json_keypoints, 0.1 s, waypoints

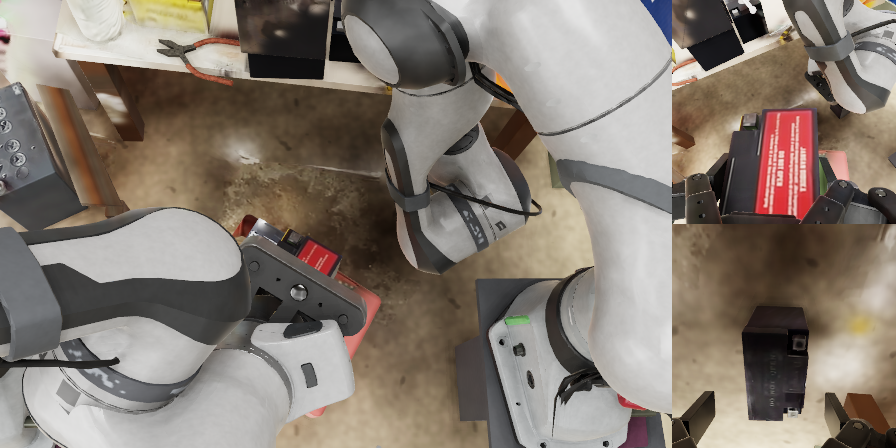R 250 -301 120, 1 -27 -96, 100 7 -1, 88. L 44 -1 510, 59 -22 -78, -51 -85 -15, 72. Camera -108 6 1216, 29 -7 -95, -2 -100 7
{"right": {"points": [248.8, -267.8, 235.5, 196.6, -304.3, 120.4, 304.1, -296.9, 119.7]}, "left": {"points": [-26.4, 25.6, 603.1, 20.7, -39.8, 502.9, 67.8, 38.5, 516.5]}}

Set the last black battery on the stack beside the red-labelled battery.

{"right": {"points": [248.1, -268.8, 237.4, 196.3, -305.5, 122.1, 304.2, -297.4, 121.9]}, "left": {"points": [-27.7, 23.3, 605.0, 29.0, -25.3, 507.4, 56.0, 19.0, 515.2]}}
